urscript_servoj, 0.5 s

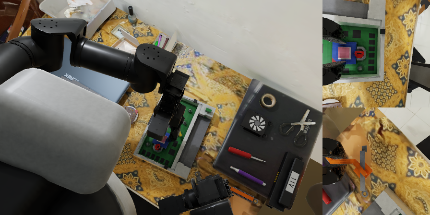R joints -40 -80 85 -151 60 25 84, 243 -270 91, 22 -19 -96, 59 81 -3, 10. L joints -58 22 -84 -89 -16 -10 -85, 289 -30 31, -34 -8 -94, -21 98 -1, 36. Camera 110 -155 977, 26 19 -95, 60 -80 0
servoj([-0.7032, -1.3897, 1.4831, -2.6394, 1.0449, 0.4423, 1.4743]) # right
rq_move(228) # right
servoj([-1.0096, 0.3788, -1.4664, -1.5606, -0.2716, -0.1717, -1.4887]) # left
rq_move(156) # left

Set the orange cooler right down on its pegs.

servoj([-0.9426, -1.1445, 1.3995, -2.5192, 0.8371, -0.1946, 1.4975]) # right
rq_move(255) # right
servoj([-1.0298, 0.5967, -1.4165, -1.9012, -0.2125, 0.0741, -1.5224]) # left
rq_move(155) # left
